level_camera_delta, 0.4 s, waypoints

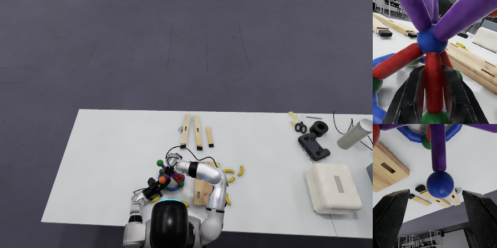R -42 1022 440, 7 92 39, -84 -15 52, 55. L -93 1132 382, 82 0 58, 55 -33 -77, 17. Camera 1184, 0 84 54, 100 0 0

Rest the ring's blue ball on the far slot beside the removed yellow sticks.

R498524513501500500501 L500500500500500500483
